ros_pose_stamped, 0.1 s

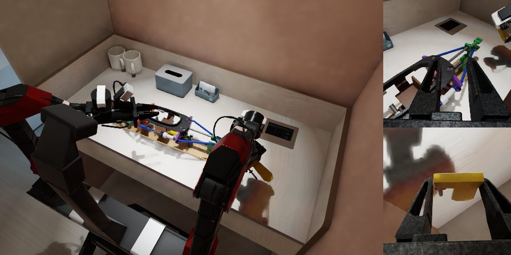R 348 -339 108, 32 -18 -93, 85 -37 37, 48. L 289 5 234, 73 -68 -13, -67 -74 7, 25. Camera -192 -428 854, 57 35 -74, 52 -85 0
right_pose: {position: {x: 0.3481, y: -0.3387, z: 0.1081}, orientation: {x: 0.824, y: 0.534, z: 0.089, w: 0.166}}
right_gripper: {position: 0.0475}
left_pose: {position: {x: 0.2887, y: 0.0048, z: 0.2342}, orientation: {x: 0.709, y: -0.252, z: 0.605, w: 0.261}}
left_gripper: {position: 0.0247}

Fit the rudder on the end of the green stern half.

right_pose: {position: {x: 0.3534, y: -0.3110, z: 0.1355}, orientation: {x: 0.838, y: 0.500, z: 0.162, w: 0.143}}
right_gripper: {position: 0.0044}
left_pose: {position: {x: 0.2887, y: 0.0047, z: 0.2342}, orientation: {x: 0.709, y: -0.252, z: 0.605, w: 0.261}}
left_gripper: {position: 0.0250}
